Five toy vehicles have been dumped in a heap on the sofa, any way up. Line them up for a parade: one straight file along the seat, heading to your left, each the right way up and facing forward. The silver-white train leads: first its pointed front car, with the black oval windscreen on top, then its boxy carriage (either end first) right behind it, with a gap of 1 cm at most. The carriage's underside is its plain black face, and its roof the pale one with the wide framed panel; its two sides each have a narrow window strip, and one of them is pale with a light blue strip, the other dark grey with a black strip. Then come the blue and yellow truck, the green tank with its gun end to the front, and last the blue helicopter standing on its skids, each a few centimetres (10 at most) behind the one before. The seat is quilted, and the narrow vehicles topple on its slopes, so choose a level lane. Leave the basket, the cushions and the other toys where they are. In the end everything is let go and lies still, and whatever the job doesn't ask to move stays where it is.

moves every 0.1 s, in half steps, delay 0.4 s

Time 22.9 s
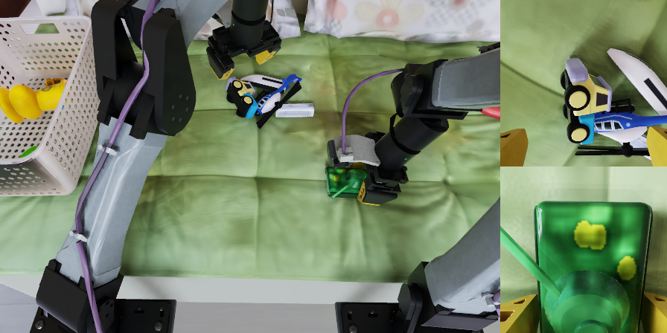C556 R553643336469595500498499600060 L497617389487597520585500553073

hold
R501504501 L499480484503500503477
R501508501 L499462469503498506477
R501514499 L509468457506498519488
R501516499 L524470449514496530500
R502514496 L532480449521494538500
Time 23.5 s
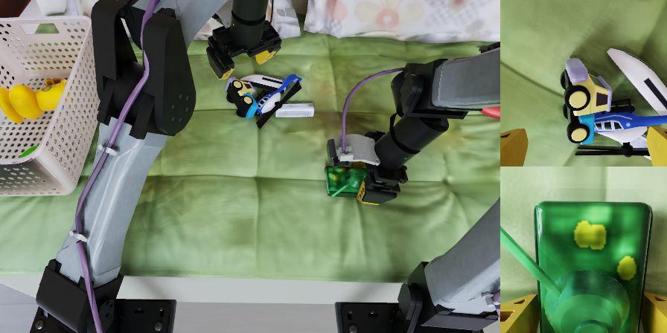C556 R553643337469595500498499600060 L497617389487597520585500553062

R502510493 L532492455522492542500
R500508492499500499519 L513504472522490539500
R501508489496500498519 L493518490520488536500
R506484489496500498512 L483524502514488528500
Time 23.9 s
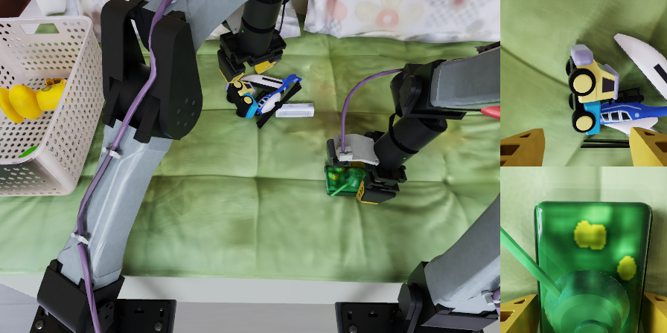C556 R553644338469595501498498600060 L504618381475594523585510551051

R510460488 L477526502508490520500
R517432489496506498500 L479516500505492514500
R520408492499510499500 L483508499502492511500
R520404490500510500500 L487504501502494509500
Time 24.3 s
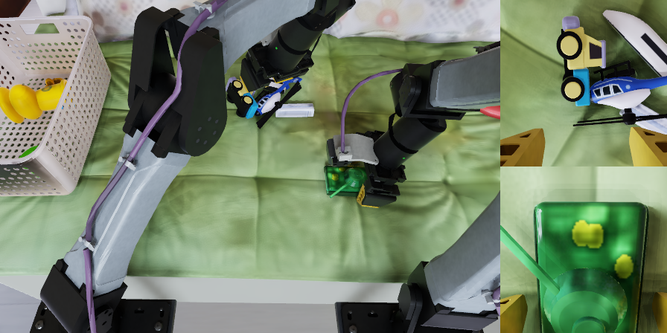C556 R553644338469595502498498600078 L508618378464589530583516553051

R519414485496522501500 L487506501502494509500
R519430482493534504500 L487506498501496507500
R521438484491544505500 L490504498
R520436490494550505500 L493506495
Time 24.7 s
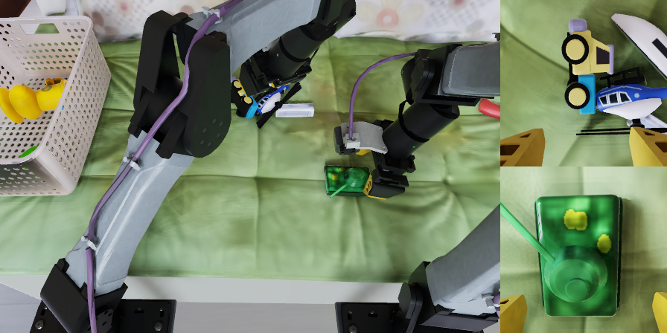C556 R557632341469595505503495600079 L506619379460587530581518555051

R520434495497552506500 L496506496
R520432498498552507500 L497506497
R521434500498554507500 L497506497
R520436501498554507500 L499504499
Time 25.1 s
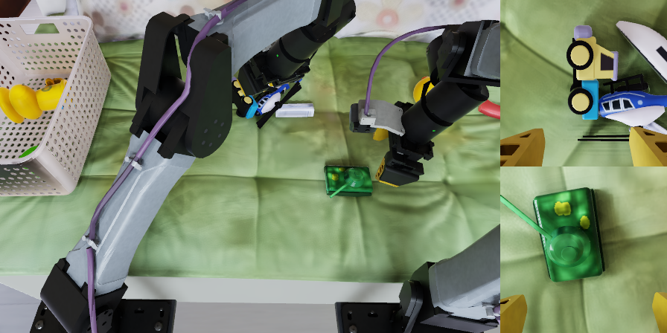C556 R560626341469595509521498598079 L505619379458586531580519557051

R520436501500554506500
R520434501500554506500
R521432502500554506500
R524432503501554504500
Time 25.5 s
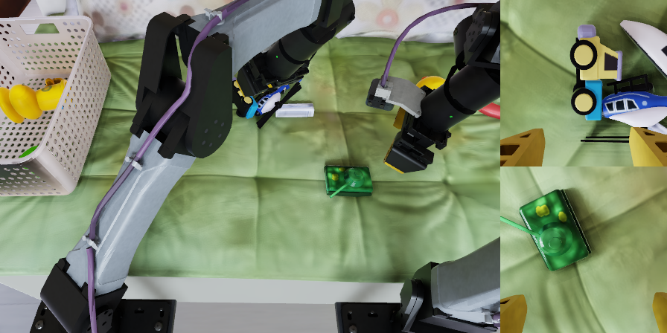C556 R564617343470594517546499589079 L505620378457585530580521557051

R524434503501554504500
R525436501500556503500
R528436501500556503500
R531436501500556500500
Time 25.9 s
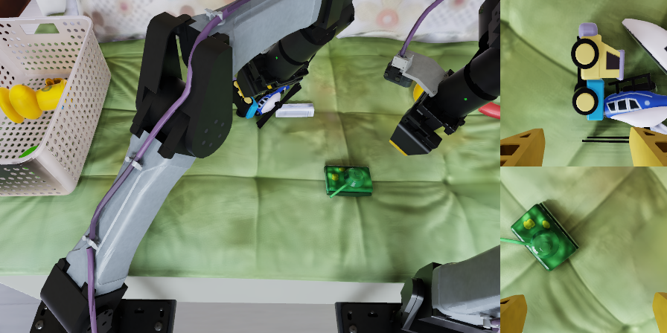C556 R567608345472593526570501572079 L505620378457585530580521557051

R534436499501558499500
R534436499500558497500
R535434500500558497500
R535438500502556496500
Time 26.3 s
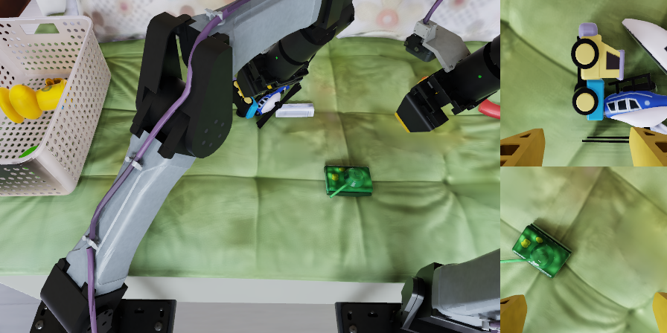C556 R570600348476592532586505551079 L505620378457585530580521557051

R531454496502544496500
R529462493499540496500
R529464493500534494500
R527460497502532493500
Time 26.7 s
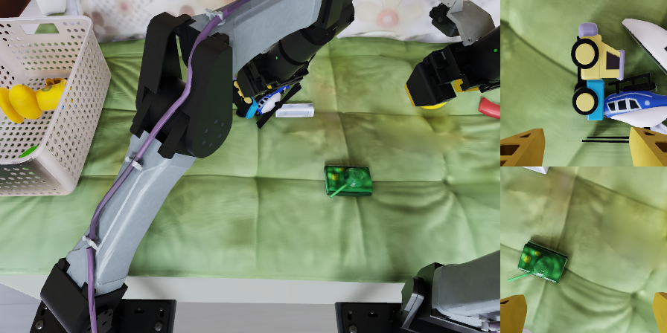C556 R573593349481591536595507531079 L505620378457585530580521557051

R527468497502528493500
R523476495500524492500
R523478495500522492500
R524476497500522492500
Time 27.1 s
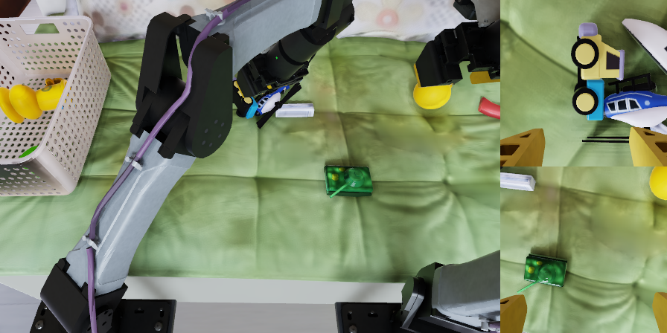C556 R575589350486591538598509515079 L504620378457585530580521557051

R524474500500522492500
R521478500500518492500
R520486498499514493500
R517494498498510491500
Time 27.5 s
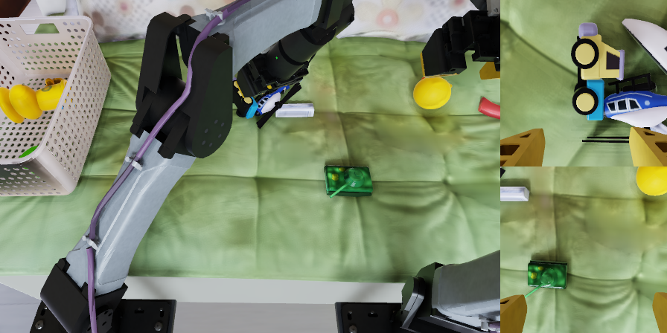C556 R577585350489591540599510504079 L504620378457585530580521557051

R517496498499506490500
R517496498499506490500
R516494499499504490500
R513494499500504492500
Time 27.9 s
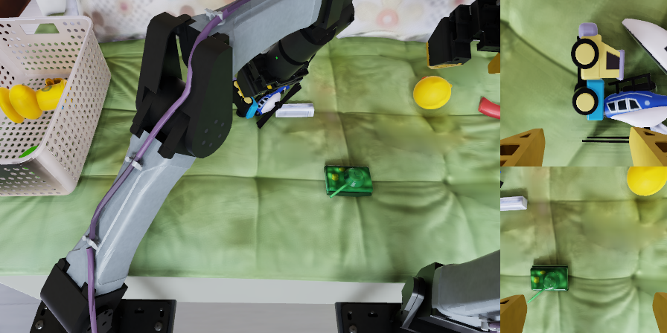C556 R577584350491591540599510500079 L505620378457585530580521557051

R508494500502502493500
R504500499
hold
hold
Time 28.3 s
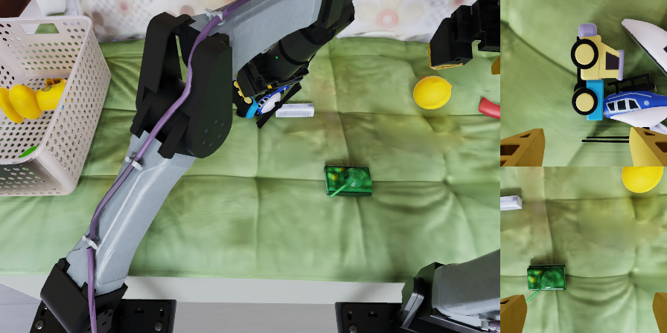C556 R579583350494592540600508498079 L505620378457585530580521557051

hold
R473510511503492503495 L491480484500504497500
R445522520503486506495 L480462469500510497500
R447524522503486506491 L479456468502510496500
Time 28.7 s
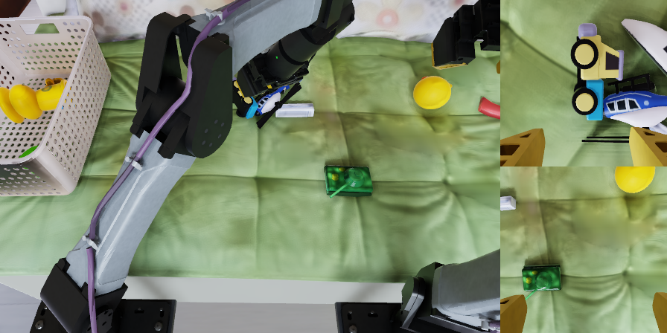C556 R579583350496592539600506497079 L505620378457585530580521556051

R437528525503484506491 L475430482509516486500
R433528531505484506491 L471422492514522479500
R422534536505480509491 L459428488509528481500
R441528530504486507491 L470442500511522482500
R440528533505488509491 L473448503511524482500
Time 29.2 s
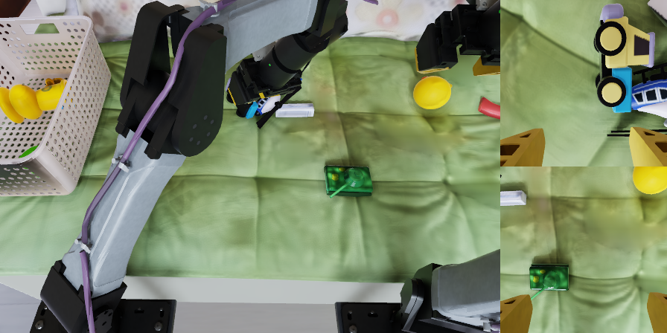C556 R573586352492592538600507503067 L501619373456586528582525552051

R433536537504484510493 L472456499509528483500
R416546539502480511500 L462454488506534483500
R435538532501484510500 L473452497509526483500
R433536534502484511500 L474444502512528484500
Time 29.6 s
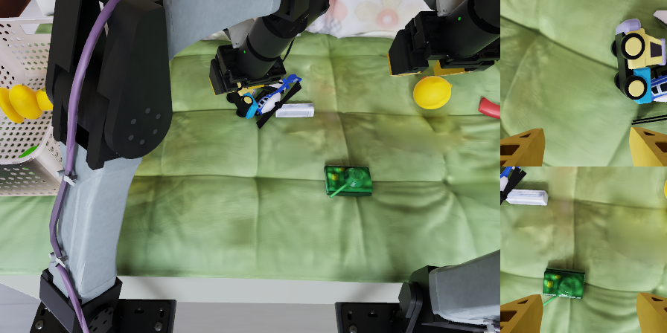C556 R562590355487591539599508513053 L493611370466588533589520541051

R429534535502484511500 L475448499512530484500
R412542537502478511500 L464452490508534485500
R429538529499482511500 L471454494508526485500
R429538529501484513500 L475450496509528483500
